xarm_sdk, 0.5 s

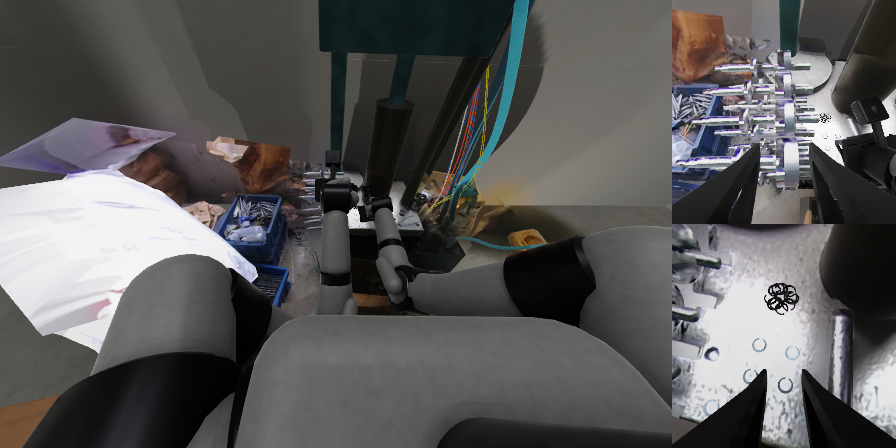R 674 -83 29, 62 17 -77, 26 -97 0, 29. L 586 60 236, 87 1 -50, 2 -100 0, 41. Base. Camera 64 59 605, 69 -2 -72, 0 -100 3
right.set_servo_cartesian([674.4, -82.9, 29.5, -179.8, -39.7, 15.1])
right.set_gripper_position(274)
left.set_servo_cartesian([585.7, 60.3, 235.5, -179.9, -60.2, 0.8])
left.set_gripper_position(387)
base.move(0.0, 0.0, 0.0)

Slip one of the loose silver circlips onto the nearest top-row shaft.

right.set_servo_cartesian([668.1, -85.2, 19.4, -179.7, -39.5, 14.9])
right.set_gripper_position(282)
left.set_servo_cartesian([585.6, 60.5, 235.3, -179.8, -60.2, 0.8])
left.set_gripper_position(401)
base.move(-0.1, 0.0, 0.0)
